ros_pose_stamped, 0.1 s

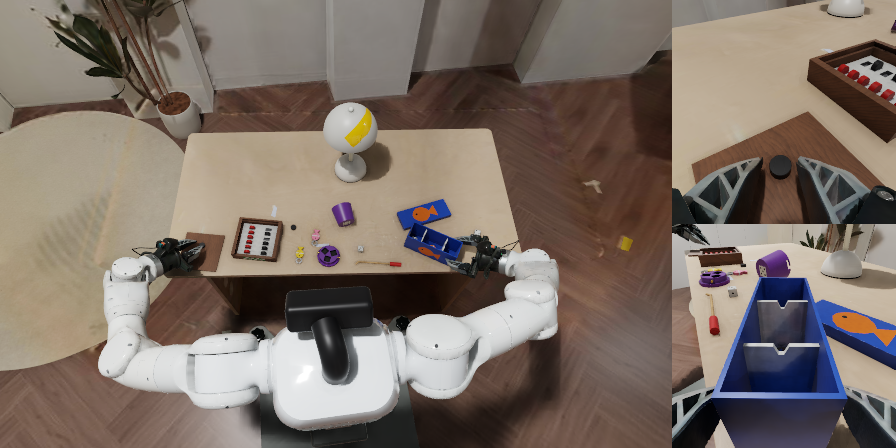R 389 -402 45, 46 78 -43, 86 -51 1, 77. L 465 428 34, 62 -54 -56, -65 -76 0, 25. Camera -133 0 1251, 47 -3 -88, -6 -100 0
right_pose: {position: {x: 0.3892, y: -0.4018, z: 0.0447}, orientation: {x: -0.733, y: -0.424, z: -0.463, w: 0.261}}
right_gripper: {position: 0.0769}
left_pose: {position: {x: 0.4654, y: 0.4275, z: 0.0336}, orientation: {x: 0.829, y: -0.308, z: 0.437, w: 0.164}}
left_gripper: {position: 0.0246}

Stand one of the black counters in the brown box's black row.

right_pose: {position: {x: 0.3892, y: -0.4017, z: 0.0445}, orientation: {x: -0.733, y: -0.424, z: -0.464, w: 0.260}}
right_gripper: {position: 0.0778}
left_pose: {position: {x: 0.4664, y: 0.4268, z: 0.0316}, orientation: {x: 0.828, y: -0.310, z: 0.437, w: 0.164}}
left_gripper: {position: 0.0240}
